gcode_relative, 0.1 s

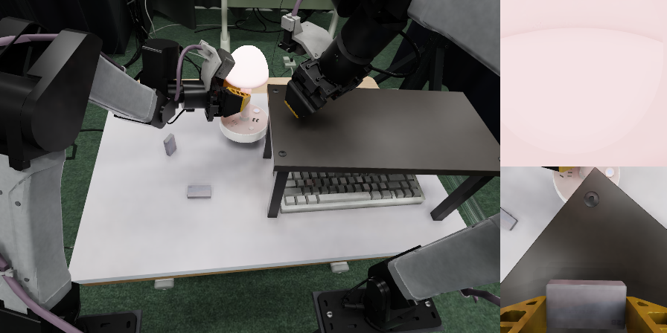R 295 -149 230, 30 20 -93, 57 -82 1, 50. L 428 -55 138, 19 -97 -17, -98 -20 5, 22. Camera -86 13 558, 60 -12 -79, -11 -99 6

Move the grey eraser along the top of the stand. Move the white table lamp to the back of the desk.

T1 G91 G1 X-0.6 Y-0.1 Z-2.3 A-0.2 B0.2 C0.1 S6.9
T2 G91 G1 X11.1 Y-17.6 Z-5.2 A0.0 B-0.2 C0.8 S0.0
